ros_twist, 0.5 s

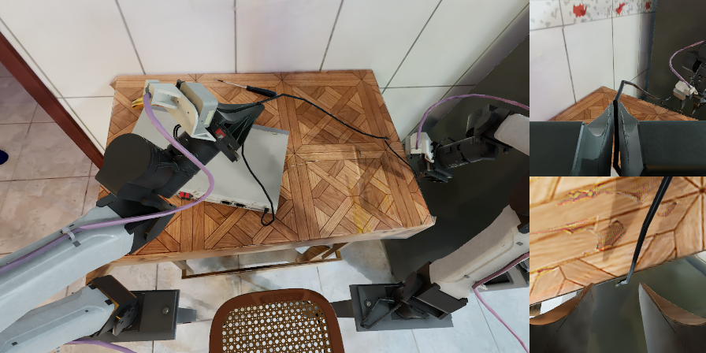R 334 -443 36, 18 36 -91, 97 -19 12, 41. L 285 44 339, 61 -72 34, -77 -64 0, 3. Camera -16 70 681, 45 -9 -89, -3 -100 9

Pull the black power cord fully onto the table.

right_twist: {linear: {x: 0.006, y: 0.007, z: -0.025}, angular: {x: 0.08, y: 0.06, z: -0.02}}
right_gripper: {position: 0.040}
left_twist: {linear: {x: 0.000, y: 0.000, z: 0.000}, angular: {x: 0.00, y: 0.00, z: 0.00}}
left_gripper: {position: 0.000}
